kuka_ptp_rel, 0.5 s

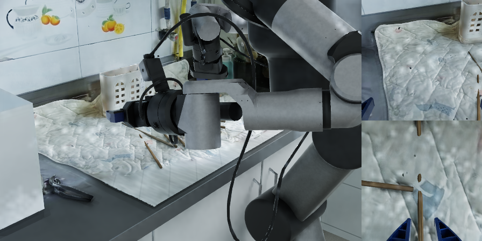R joints -55 -29 49 -88 -33 109 32, 407 -180 58, 15 -39 -91, -93 -37 0, 22. L joints 54 13 27 -133 -68 -39 -4, 245 332 182, 93 -23 -27, -25 -97 -4, 102. Camera -484 978 547, 62 -69 -37, -75 -67 0

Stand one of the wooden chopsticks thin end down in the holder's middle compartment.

R: PTP_REL {A1 -0.35, A2 -0.33, A3 0.71, A4 0.00, A5 -0.49, A6 -0.36, A7 0.42}
R: GRIP(21.7)
